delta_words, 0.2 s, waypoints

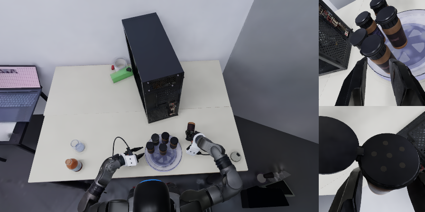R 157 990 365, -27 75 61, -87 -46 19, 41. L -100 987 267, 78 38 49, 27 51 -82, 26. Camera 1117, -1 88 47, 100 1 0

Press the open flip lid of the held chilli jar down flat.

R left 113 up 55 near 35 tipnear 7 cw 4 tipleft 35 close 41 L left 17 up 9 near 6 tipaway 16 cw 12 tipright 1 close 24
